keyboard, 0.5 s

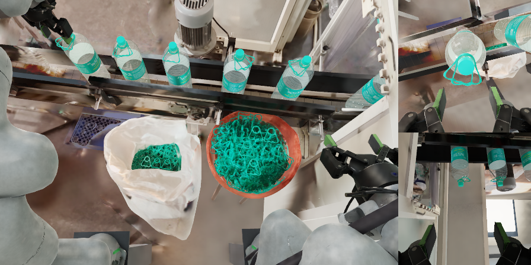R 324 553 196, 1 56 83, -100 2 0, 88. L -437 728 598, 2 100 7, 94 1 -33, 69. Camera 1084, 1 94 35, 100 -1 0

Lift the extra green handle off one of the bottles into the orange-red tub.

L> a1 f8 x1
